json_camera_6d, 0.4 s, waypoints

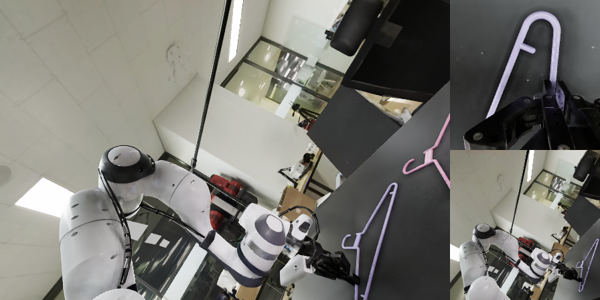R 355 358 607, 85 49 -18, -23 67 70, 6. Camera 378, -85 -49 19
{"arm": {"position": [0.355, 0.358, 0.607], "rotation": [-0.465, 0.560, -0.686, -0.233, 0.670, 0.705], "gripper": 0.006}}

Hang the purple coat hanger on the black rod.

{"arm": {"position": [0.253, 0.269, 0.635], "rotation": [-0.594, 0.587, -0.550, -0.265, 0.503, 0.823], "gripper": 0.000}}
